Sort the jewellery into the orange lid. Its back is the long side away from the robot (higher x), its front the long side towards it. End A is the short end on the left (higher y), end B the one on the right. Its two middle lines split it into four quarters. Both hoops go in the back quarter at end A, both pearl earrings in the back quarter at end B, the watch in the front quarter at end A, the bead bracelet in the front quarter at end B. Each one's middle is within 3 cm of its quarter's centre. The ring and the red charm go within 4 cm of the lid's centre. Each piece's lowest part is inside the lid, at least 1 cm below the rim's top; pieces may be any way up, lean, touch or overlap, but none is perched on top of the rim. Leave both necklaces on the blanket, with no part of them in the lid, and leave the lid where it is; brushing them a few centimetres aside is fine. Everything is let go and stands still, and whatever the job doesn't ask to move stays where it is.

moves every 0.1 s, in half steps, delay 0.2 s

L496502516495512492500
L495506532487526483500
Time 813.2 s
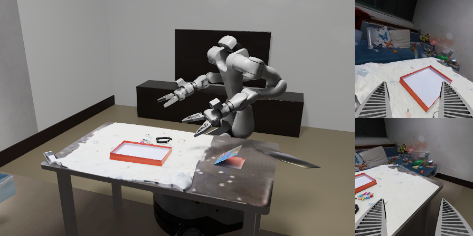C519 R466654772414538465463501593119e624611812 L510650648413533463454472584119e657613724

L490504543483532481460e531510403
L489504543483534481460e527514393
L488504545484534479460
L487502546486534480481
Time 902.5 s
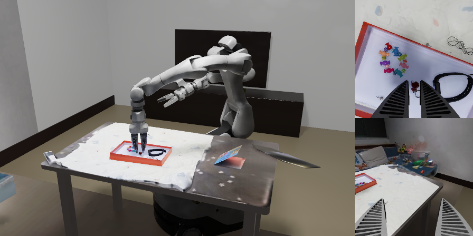C519 R466654772414538465463501593119e624611812 L443688654500600500600499509025e517560663

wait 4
L501468504500502500500
L501436509500506500500
L508428535499520502500
L518438562499534502500
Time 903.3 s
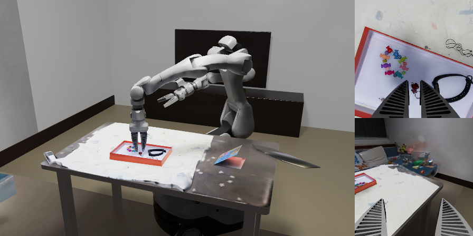C519 R466654772414538465463501593119e624611812 L443685656500600501600500507025e518558663

L519466569497536501500
L514486556497530501500
L513498547498524499500
L509498533500518500500
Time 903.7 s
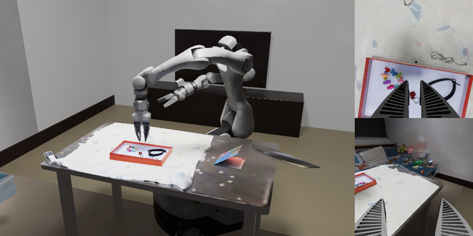C519 R466654772414538465463501593119e624611812 L447676668500600501599500487025e521548662

L506506525499510502500
L501510522499506502500
L501512515
L500512511
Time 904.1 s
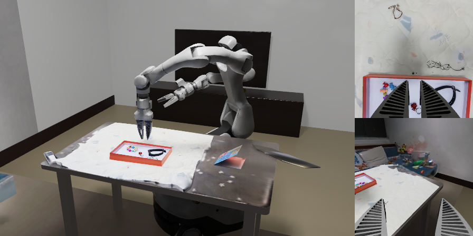C519 R466654772414538465463501593119e624611812 L449677676500600502597500476025e521546663

L502510507497502501500
L502508507
L500508506e494498515
L498506506e494498515
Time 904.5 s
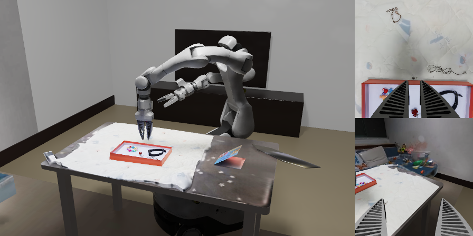C519 R466654772414538465463501593119e624611812 L450679678500600502597500475025e521546664

L500504506498502499500
L499502504
hold
hold
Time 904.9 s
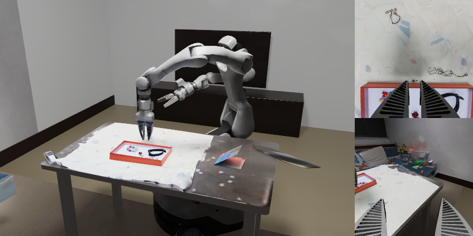C519 R466654772414538465463501593119e624611812 L450680680500600501597500474025e520546666

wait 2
L502518501
L502534501
L500536500
L499530496
